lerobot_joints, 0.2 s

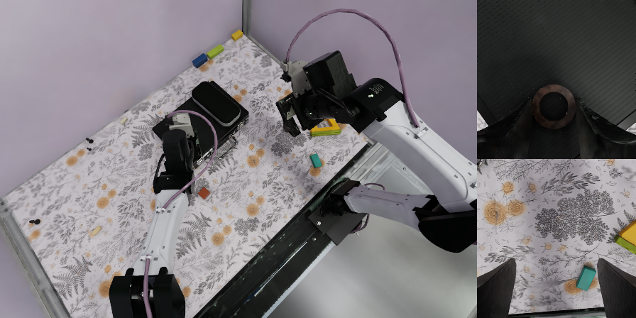R joints -5 69 66 -55 0 1, 270 -329 202, 55 -4 -83, -10 -100 -1, 71. L joints -40 128 96 -1 -5 -2, 473 -71 82, 69 -46 -56, -56 -83 -1, 37. Camera 152 -10 765, 24 -20 -95, -66 -75 0
{"right_j1.pos": -4.9, "right_j2.pos": 68.6, "right_j3.pos": 65.9, "right_j4.pos": -54.7, "right_j5.pos": -0.1, "right_j6.pos": 0.6, "right_grip.pos": 75, "left_j1.pos": -40.0, "left_j2.pos": 128.4, "left_j3.pos": 95.6, "left_j4.pos": -1.3, "left_j5.pos": -4.9, "left_j6.pos": -2.4, "left_grip.pos": 40}

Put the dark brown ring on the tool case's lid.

{"right_j1.pos": -5.5, "right_j2.pos": 67.2, "right_j3.pos": 63.4, "right_j4.pos": -54.2, "right_j5.pos": 0.3, "right_j6.pos": 0.9, "right_grip.pos": 74, "left_j1.pos": -40.1, "left_j2.pos": 128.2, "left_j3.pos": 96.5, "left_j4.pos": -3.0, "left_j5.pos": -5.0, "left_j6.pos": -2.5, "left_grip.pos": 61}
